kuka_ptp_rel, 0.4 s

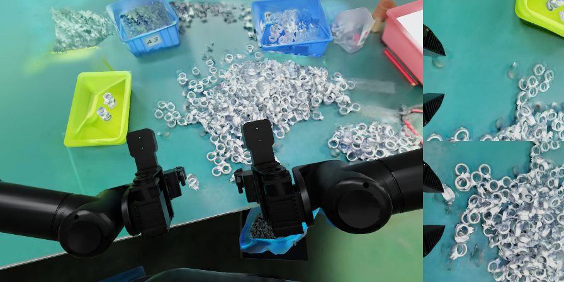R joints -99 -42 114 -143 -135 -4 -74, 344 -45 117, 48 13 -87, 25 -97 0, 41. L joints -90 58 -119 -150 122 -25 90, 341 169 95, 49 14 -86, 27 -96 0, 48. Camera 150 0 698, 43 9 -90, 4 -100 -8

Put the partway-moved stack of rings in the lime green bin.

R: PTP_REL {A1 -1.78, A2 -6.73, A3 1.78, A4 -2.03, A5 1.30, A6 3.97, A7 2.41}
R: GRIP(41.7)
L: PTP_REL {A1 -7.00, A2 -12.84, A3 -11.14, A4 -0.06, A5 0.67, A6 -14.61, A7 0.06}
L: GRIP(48.8)
